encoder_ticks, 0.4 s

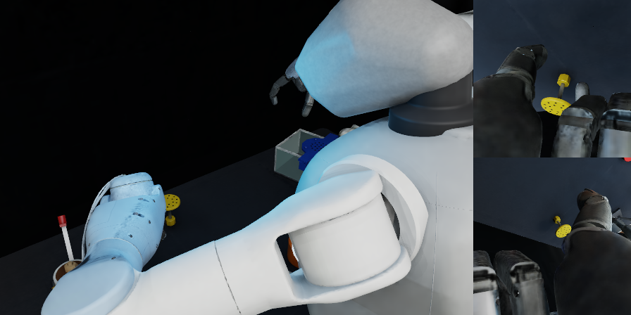R joints 135 -65 -30 109 -60 36 -27, 449 -224 300, -11 16 -98, -98 15 13, 95, tips -67 -39 198, -70 -150 199, -27 -76 98, -7 -80 92, 11 -87 83. L joints 66 -59 16 97 -98 24 -20, 488 203 107, -3 -16 -99, 100 6 -4, 47, tips -52 69 199, -52 127 200, -22 76 100, -3 78 94, 16 85 83. Camera -194 547 797, 63 -56 -55, -66 -75 0
3583,1310,1703,3286,1369,2454,1736,95,-67,-39,198,-70,-150,199,-27,-76,98,-7,-80,92,11,-87,83,2804,1379,2225,3150,929,2322,1826,47,-52,69,199,-52,127,200,-22,76,100,-3,78,94,16,85,83

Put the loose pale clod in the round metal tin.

3583,1310,1703,3286,1369,2454,1736,95,-67,-39,198,-70,-150,199,-27,-76,98,-7,-80,92,11,-87,83,2745,1235,2345,3066,1019,2295,1811,46,-52,69,199,-52,127,200,-22,76,100,-3,78,94,16,85,83
